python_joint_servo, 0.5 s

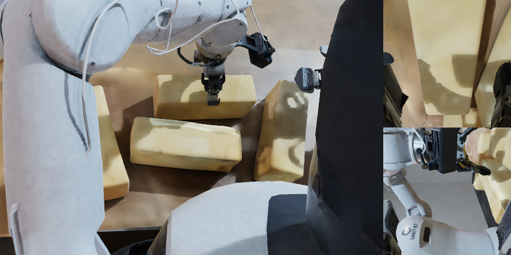R joints -148 29 119 -86 105 -38 66, 425 -208 225, 18 98 -1, 1 -1 -100, 109. L joints -32 -85 37 -78 -19 -27 -49, 434 -22 123, 0 -17 -98, -100 -4 0, 97. Camera 11 200 847, 39 -21 -90, -8 -98 20
right.servo_j([-2.579, 0.501, 2.068, -1.505, 1.833, -0.658, 1.160])
right.gripper.move(0.109)
left.servo_j([-0.560, -1.492, 0.651, -1.362, -0.327, -0.477, -0.853])
left.gripper.move(0.097)

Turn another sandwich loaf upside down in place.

right.gripper.move(0.110)
left.servo_j([-0.482, -1.528, 0.679, -1.315, -0.267, -0.468, -0.797])
left.gripper.move(0.098)
